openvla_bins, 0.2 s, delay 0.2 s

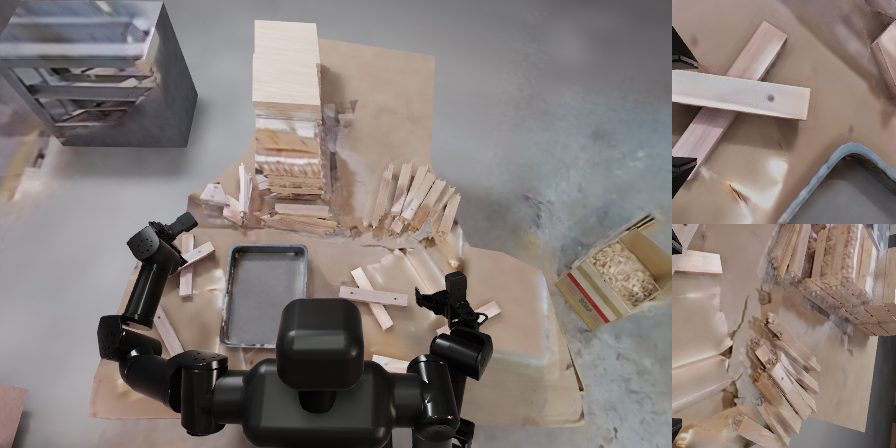R 289 177 1240, -24 -43 87, 96 -23 15, 107. L -533 108 1392, 4 34 94, 65 71 -29, 66. Camera 1428, 1 -48 -88

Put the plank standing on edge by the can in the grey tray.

128 128 128 128 128 128 255 123 127 133 124 126 135 156
